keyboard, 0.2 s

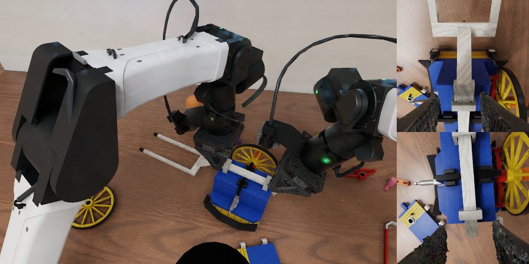R 169 424 294, -38 91 16, 49 5 87, 42. L 60 432 351, 11 99 -6, 48 0 88, 37. Camera 567, 2 71 70, 100 -3 0

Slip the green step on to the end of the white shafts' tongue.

R> a1 f2 L> a20 r18 s4 i1 e1
